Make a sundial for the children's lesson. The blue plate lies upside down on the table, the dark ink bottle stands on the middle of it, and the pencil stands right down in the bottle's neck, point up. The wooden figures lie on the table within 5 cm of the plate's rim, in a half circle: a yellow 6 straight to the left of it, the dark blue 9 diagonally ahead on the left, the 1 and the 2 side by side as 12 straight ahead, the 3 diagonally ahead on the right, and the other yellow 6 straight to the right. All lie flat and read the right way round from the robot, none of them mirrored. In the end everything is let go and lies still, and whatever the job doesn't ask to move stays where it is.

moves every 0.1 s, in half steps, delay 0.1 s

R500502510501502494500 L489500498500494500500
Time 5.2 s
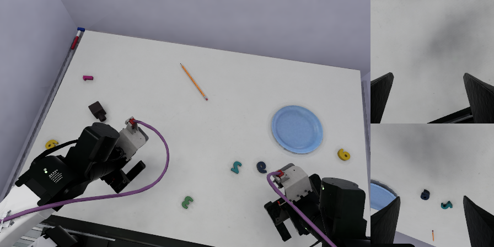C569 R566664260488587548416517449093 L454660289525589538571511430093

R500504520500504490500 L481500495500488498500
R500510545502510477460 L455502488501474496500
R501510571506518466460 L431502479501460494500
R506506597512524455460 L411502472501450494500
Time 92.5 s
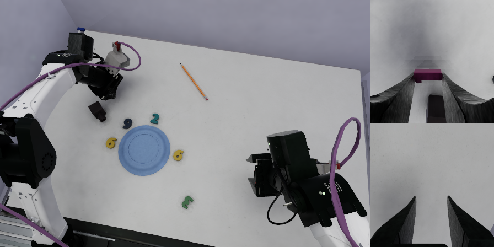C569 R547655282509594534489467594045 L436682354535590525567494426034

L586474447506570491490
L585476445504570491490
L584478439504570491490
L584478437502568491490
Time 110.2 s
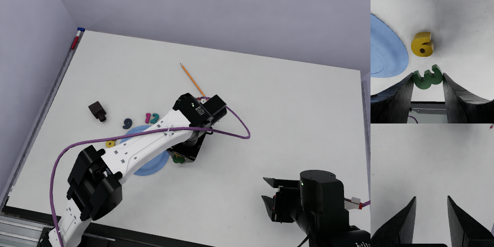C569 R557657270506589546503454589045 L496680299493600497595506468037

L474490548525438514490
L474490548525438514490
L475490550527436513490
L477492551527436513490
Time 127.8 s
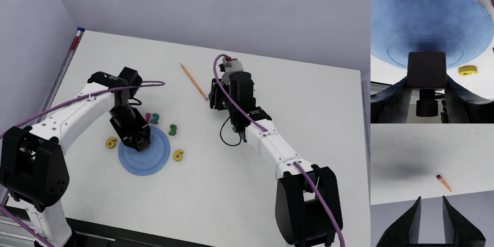C569 R522680354469552579405486472031 L462681308520596479579497561038

R470486544518466486500 L512488475486500492490
R469484542516468487500 L508492478487502494490
R472488536514472489500 L506496478489502496490
R477492527513476491500 L506500478489502496490
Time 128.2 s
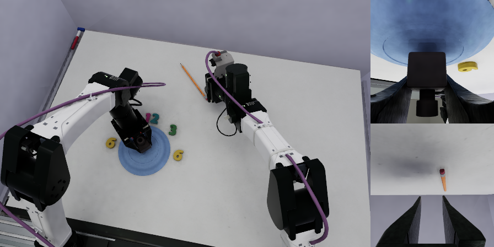C569 R519680360462550578409494460031 L463681307523595477579496562038

R478492523511480494500 L506500480489500498490
R480490522509480494500 L506502480489500498490
R479486526509482496500 L506502480489500498490
R479484526511482496500 L505504481489500498490
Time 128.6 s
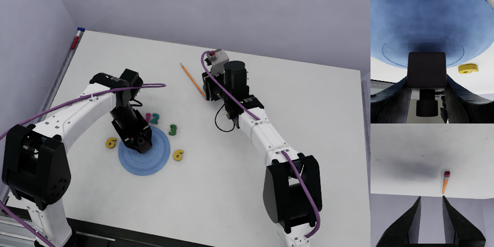C569 R517682363459550576412500452031 L463683307523594476579496561038

R483486517510486498500 L505502481489500498490
R486486511508488499500 L506498480489500498490
R487486509506490501500 L506496480489500498490
R487482509507492503500 L504496479489500498490
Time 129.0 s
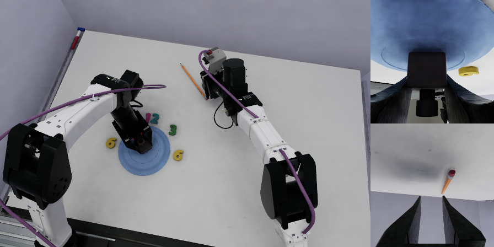C569 R516682365457549576414503449031 L463684307523594476579497561038

R485482509507492503500 L505496481489500498490
R487482509507492503500 L505496481489500498490
R489482508507494503500 L504496479489500498490
R491486506504496501500 L504496479489500498490
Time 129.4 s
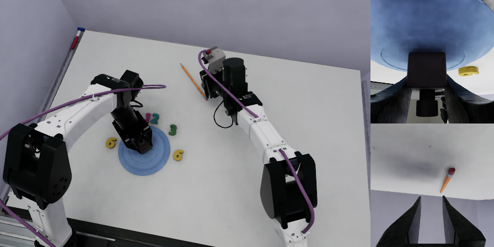C569 R515681365455548575415504447031 L463684307523594476579496561038

R495492505 L505496481489500498490
R497496505 L501496484492500500490
L499496486494500499490
L498496490
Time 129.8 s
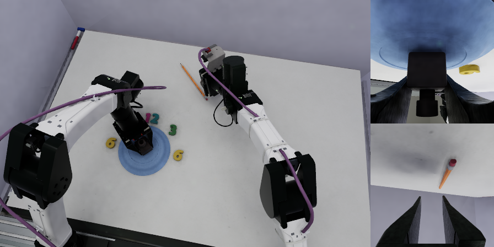C569 R514679366454547575416504446031 L464684306524593473579497562038

R500504498 L499496494
L500496498
L500496500
hold
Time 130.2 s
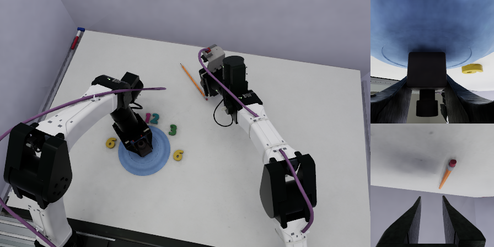C569 R514680366454547575416504446031 L463684304524593472579499562038

hold
L500496502
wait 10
R486506503 L500498502500500500538
R469508506 L500498502500500500538
R459510508 L500492502500500500536
R449508510 L501488504
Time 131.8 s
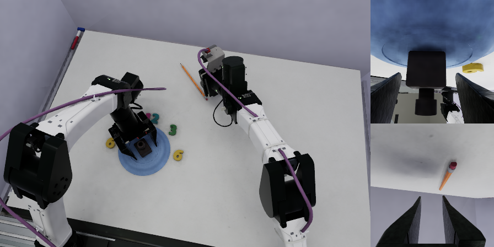C569 R514681366455547576416505446031 L463684304524593471579499562073

R458498506 L501472504
R474488505 L501458508
R491484506 L501436508
R495484507501504506500 L499420506
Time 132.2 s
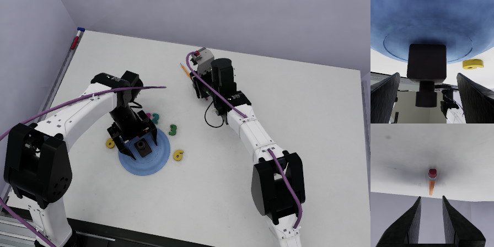C569 R507684366453548574417505444031 L463681304524592470579499562075

R498492509501504506500 L498406502
R498500509501502506500 L498402498
R498512509 L488414492505500503500
R498522509 L481430485505500505500
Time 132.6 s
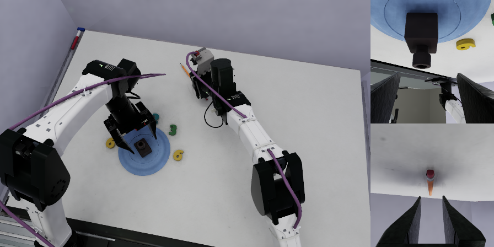C569 R507684366454548574417504445031 L464669306525593472579497562075

R498522509 L452454472514498510500
R500518508 L429472469525496514500
R499510506 L432488474525496514500
R499508506 L424498488533494514500
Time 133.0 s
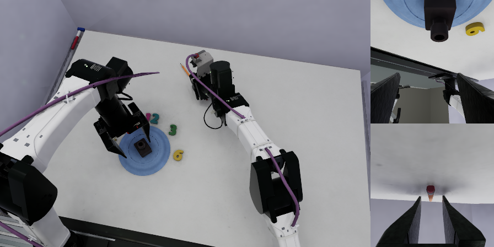C569 R507688366454548574417504445031 L461662301524594474579497562075

R500510502 L423510500539494515500
R500512502 L416524496538494519500
R502512500 L407518495543494520500
R502512500 L407512503548494519500
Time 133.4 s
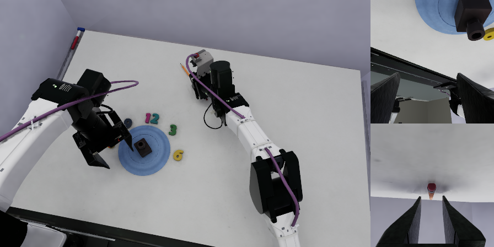C569 R507687367453547575417505445031 L448660292520597488576492564075

R502514500 L409514503546494520500
R502510500 L407514503547494522500
R502504500 L407516503547494522500
R502504500 L407516503545496522500
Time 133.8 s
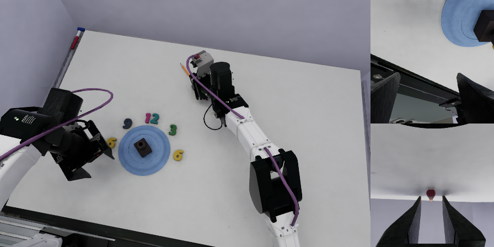C569 R507688367453546575416504446031 L435660286514599507575485565075

R502504498 L405514504543494522500
R504504497 L403510504543496524500
R502504498 L405510504541496525500
R502504498 L411508505539496523500
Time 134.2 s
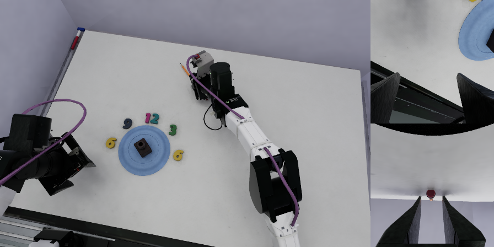C569 R507688367453546576416504446031 L423661280508596526573477564075

R502504498 L420506509535498522500
R502504498 L432506515530500521500
R502504498 L442506517524502518500
R502504498 L453504519521502514500
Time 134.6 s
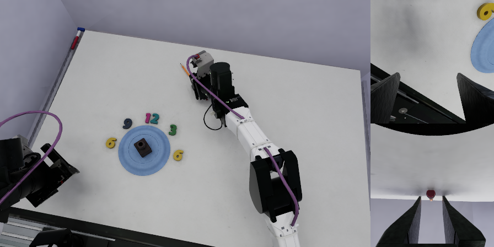C569 R507688367453546576416504446031 L413661275500592540572473563075

R502504498 L461502522517502513500
R502504498 L468500522516502511500
R502504498 L472500522516502509500
R502504498 L469500520516500509500
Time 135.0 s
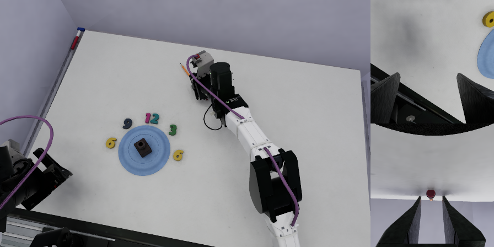C569 R507688367453546576416504446031 L409661274496589545574472562075

R502504498 L469500520516498509500
R502504498 L470500522514500508500
R502504498 L476500525512500508500
L481498526509500506500
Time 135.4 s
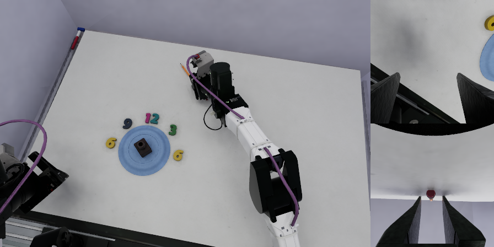C569 R507688367453546576416504446031 L406662273495587548573471561075

R502504498 L485498527509502506500
R502504498 L485498527509500506500
L485498527509500504500
R502504498 L484498525507498505500
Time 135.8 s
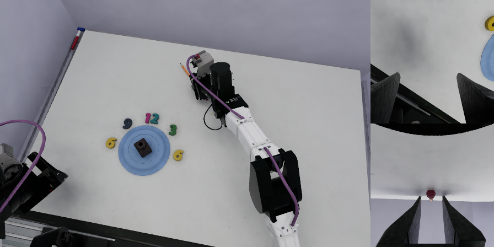C569 R507688367453546576416504446031 L406662273495587549574470560075

L486498523507498505500
R502504498 L487498519505498505500
L490500514
L493500507
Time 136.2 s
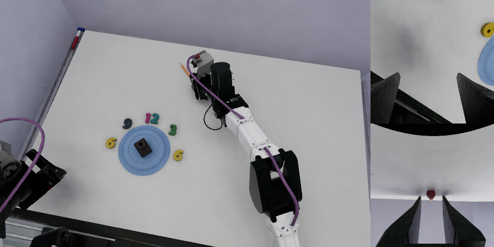C569 R507688367453546575416504445031 L405661275494585552575469559075

L496500501
hold
hold
hold
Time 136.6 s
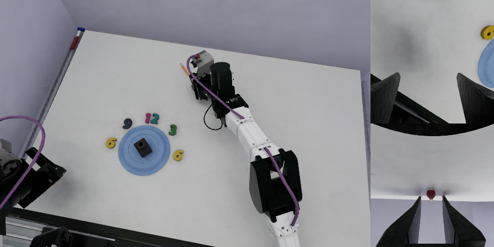C569 R507688367453546575416504445031 L404661276493585552575470559075

hold
hold
hold
hold
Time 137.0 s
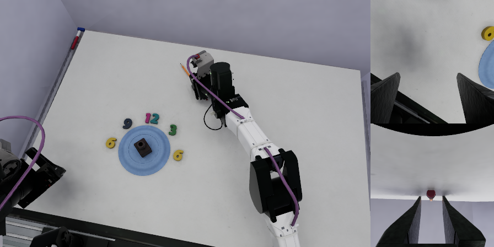C569 R507688367453546575416504445031 L404661276492585552574470560075

hold
hold
hold
hold
hold
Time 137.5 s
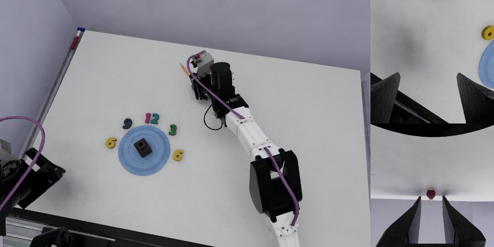C569 R507688367453546575416504445031 L404661276492585552574470560075

hold
hold
hold
R502502500498502498470
R502502500498502498470
